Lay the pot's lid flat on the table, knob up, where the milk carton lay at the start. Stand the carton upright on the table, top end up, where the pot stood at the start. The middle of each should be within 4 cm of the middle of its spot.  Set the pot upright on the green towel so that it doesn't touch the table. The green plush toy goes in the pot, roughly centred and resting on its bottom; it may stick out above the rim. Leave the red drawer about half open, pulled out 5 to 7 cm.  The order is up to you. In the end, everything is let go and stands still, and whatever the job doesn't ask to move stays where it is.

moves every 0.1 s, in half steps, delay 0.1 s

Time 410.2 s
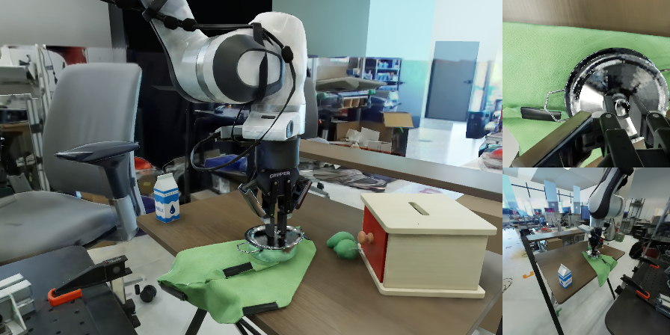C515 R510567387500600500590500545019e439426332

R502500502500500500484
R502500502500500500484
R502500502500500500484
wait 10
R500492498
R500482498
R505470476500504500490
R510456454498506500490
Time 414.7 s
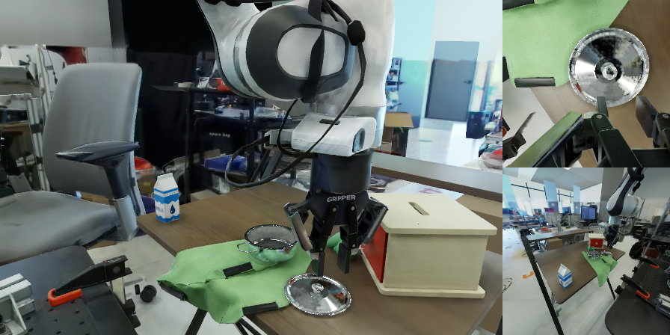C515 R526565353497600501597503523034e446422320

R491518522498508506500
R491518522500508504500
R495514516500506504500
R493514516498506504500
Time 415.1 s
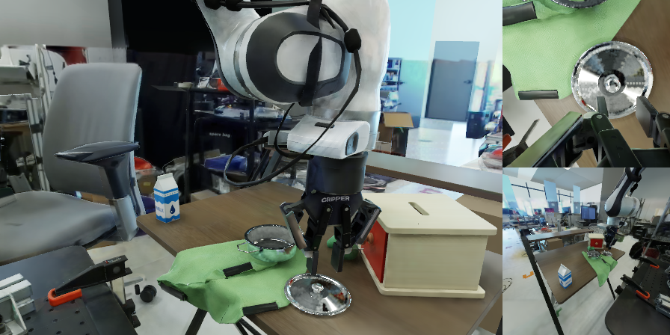C515 R525566356495600502598504521034e447423321

R493514516498506504500
R495512514498506504500
R497512512498506504500
R496510508498506502500
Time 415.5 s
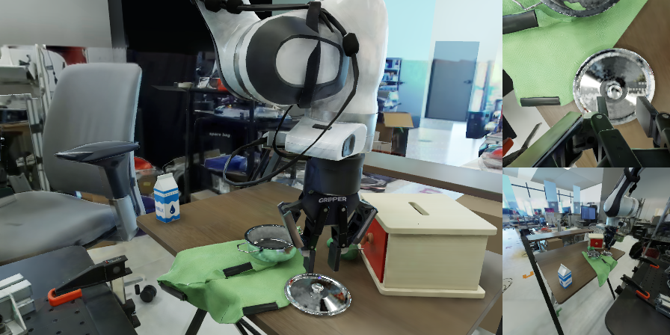C515 R524567357494600502598505520034e447423321

R498510506
R496510504
R498508504
R498508504
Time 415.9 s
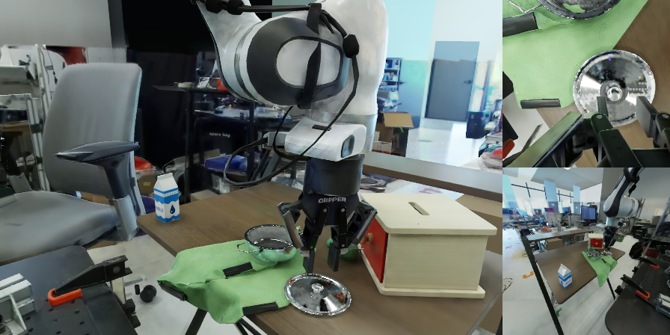C515 R524567358494600502598505519034e447424322

R500506504
hold
hold
hold
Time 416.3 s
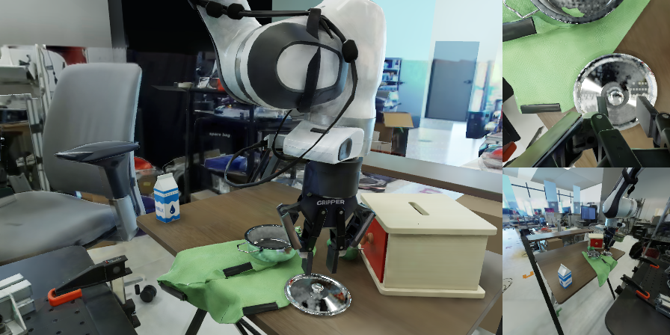C515 R524568359494600502598506518034e447425323

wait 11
R498506498
R498512498
R496522498
R496528498
R498532498
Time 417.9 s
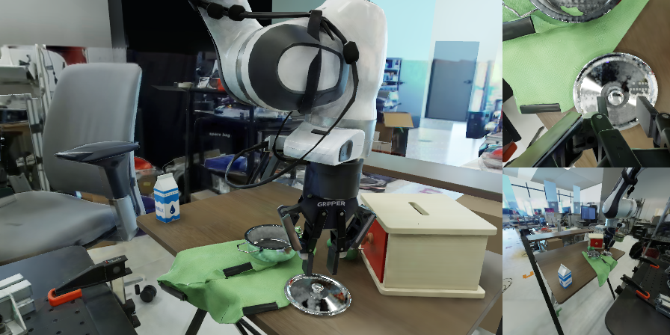C515 R524569358493600501598507517034e447425323

R500532500
R502530504
R506528506504496496500
R508528508504496496500
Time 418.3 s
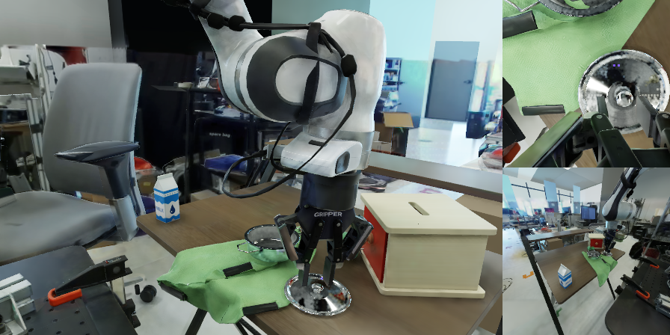C515 R523572357492600500598508516034e448427324

R510526510504496496500
R510520508504496496500
R512516509504496496500
R512512509504496496500
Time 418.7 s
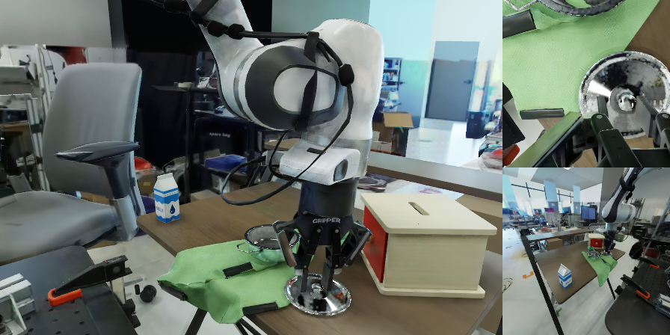C515 R522575357491600500598508516034e449428324

R512510509506496496500
R510510508504496496500
R510510508504496496500
R508510506
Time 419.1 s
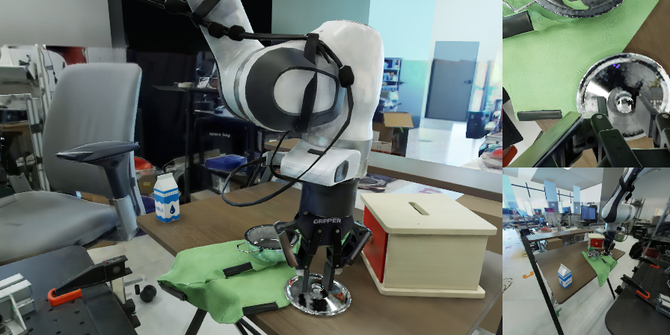C515 R523575357492600501598508517034e449428325

R506506504
R504504500
hold
hold
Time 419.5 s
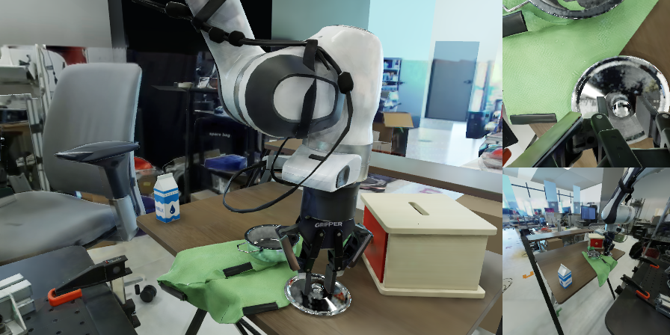C515 R524576358493600502598506518034e450429324

hold
hold
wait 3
R498498500500500500466
R498498500500500500466
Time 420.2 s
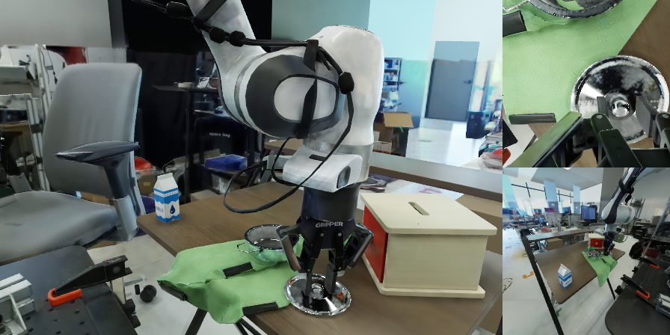C515 R524576358493600502598506519033e450429324

R498498500500500500469
R498498500500500500479
R498498500500500500484
R498498500500500500484
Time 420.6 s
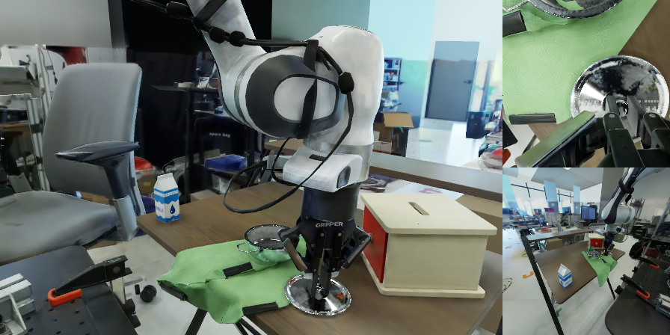C515 R524576358493600502598506519016e450429324

R498498500500500500484
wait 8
R498492498
R500484496
R505472484
R511462469500502500490
R523464441498506498490
R534470418498508498490
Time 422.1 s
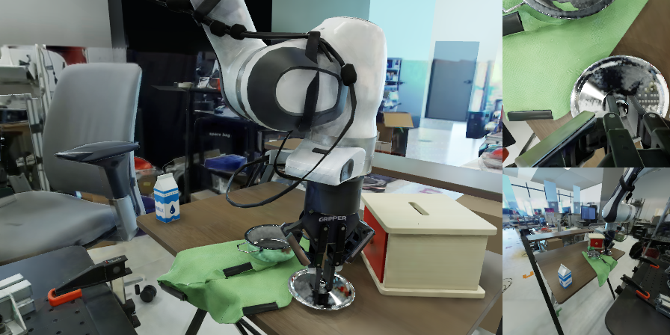C515 R526573357495600503598505518016e450428323

R529480425498506500490
R537488424496506500490
R547496428496506498490
R545498438496506498490
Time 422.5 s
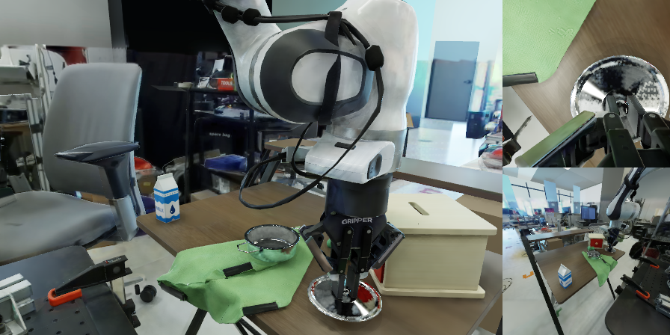C515 R531570347497600502599503514016e451426320

R558504453496506498490
R565508471498506496490
R569512483496504498490
R559518487
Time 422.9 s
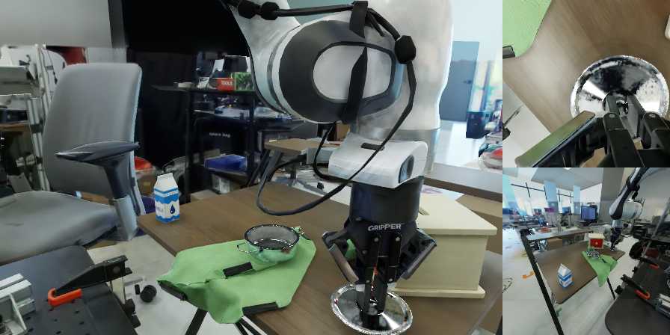C515 R538569341499600502600501510016e453427318

R550526492496502500490
R542530494
R536532496
R532530499
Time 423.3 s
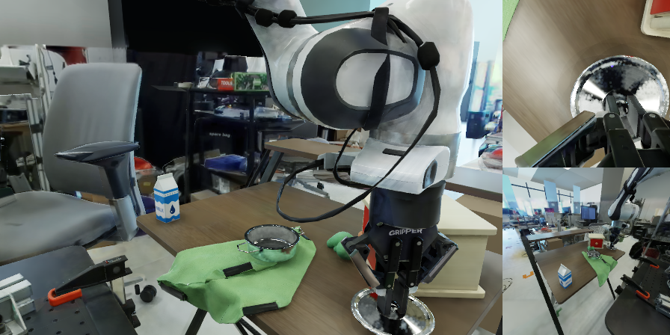C515 R544571341501600502600499509016e455430319

R528528499496504504490
R524524499
R520524501
R518526501
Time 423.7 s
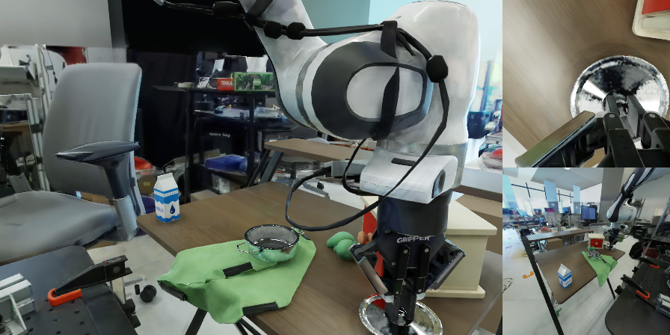C515 R547573341501600501600499510016e457433320

R514524499
R512520497
R510516498
R508512496
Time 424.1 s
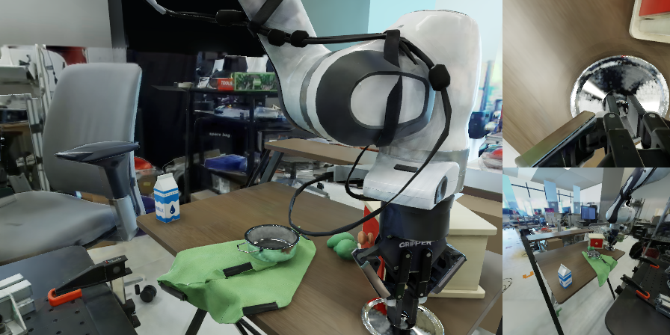C515 R548575342501600501600499510016e458435320

R508510496
R508510496
R506508498
R504506500
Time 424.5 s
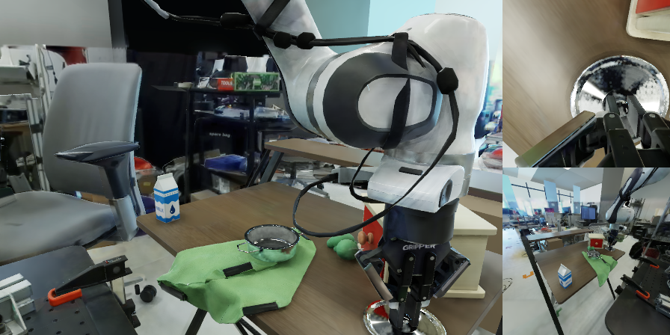C515 R548576341500600500600500508016e459436320

hold
hold
hold
hold
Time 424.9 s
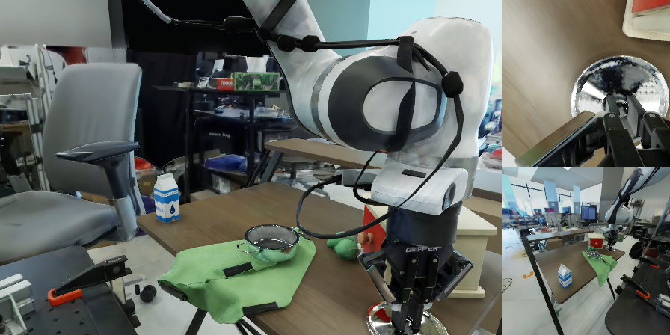C515 R549576341499600500600501507016e460437321

hold
hold
hold
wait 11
R496500498500500498540
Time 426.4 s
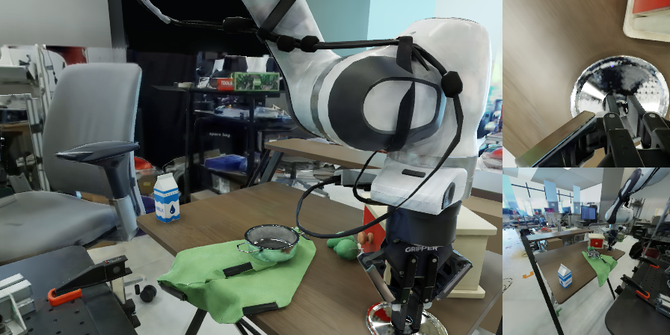C515 R549576341499600500600501508016e460437321

R496500498500500498540
R498498498500500498539
R502496500500500498530
R504496500500500498521
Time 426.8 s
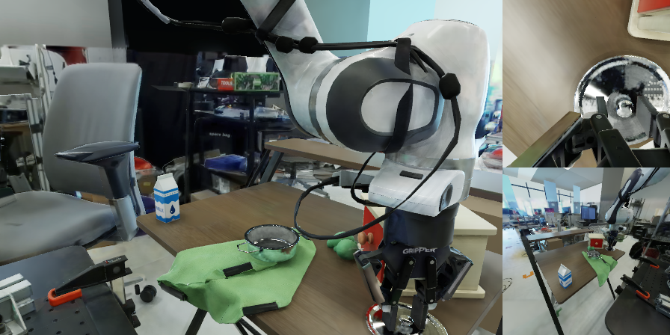C515 R548577341499600500600501508040e460437321

R504494500500500498512
R502496500
R502496500
hold
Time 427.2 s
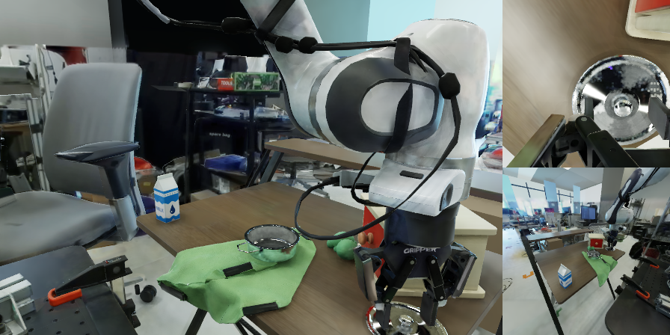C515 R549577341500600500600500508056e460437321

hold
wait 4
R498492498
R496484496
R482464493498498498500
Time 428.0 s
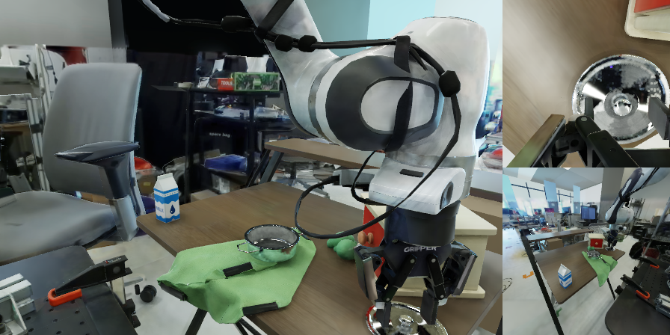C515 R549576341500600500600500508056e459436320

R467446489
R444438491494494494500
R426438491492492492500
R418444494490490490500
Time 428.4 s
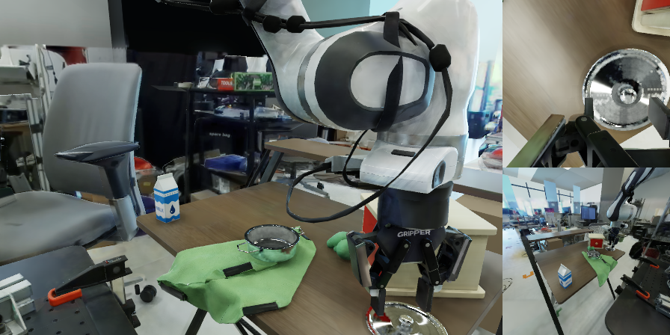C515 R545570340501600498600499510056e455431320

R410454508487488489500
R411460520485486487500
R415466528485486485500
R430474547485484485500
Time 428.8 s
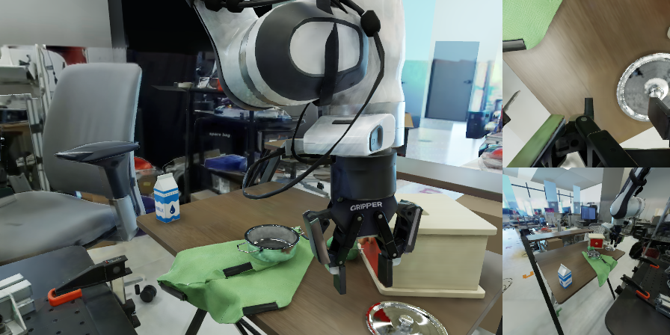C515 R533564343507599492598494517056e444422322

R449480562485484485500
R465486572485486483500
R488490579487486483500
R506496584487486481500
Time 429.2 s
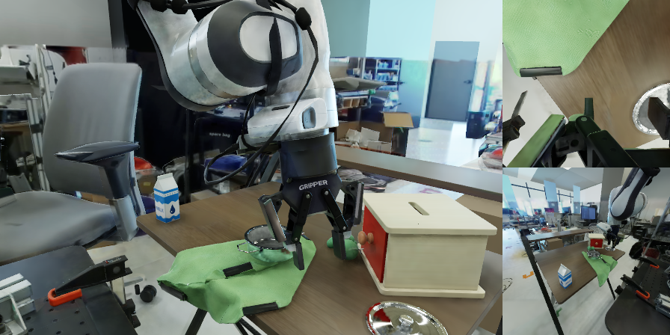C515 R522561353515598486596489525056e434419327

R520502585485486481500
R542506588483484481500
R556510594483484479500
R562512593483484481500
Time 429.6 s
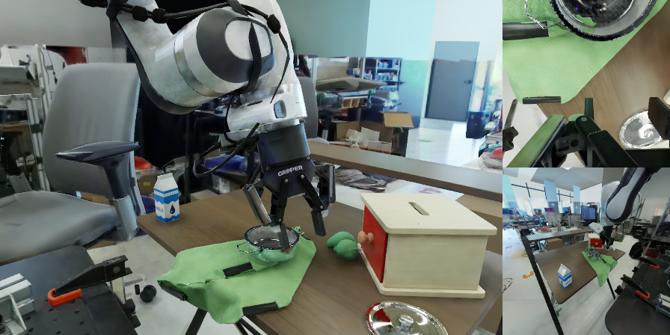C515 R520560366523596483593483534056e428421333

R568512591481484481500
R570512585481486481500
R568510577481486483500
R559510561483490485500
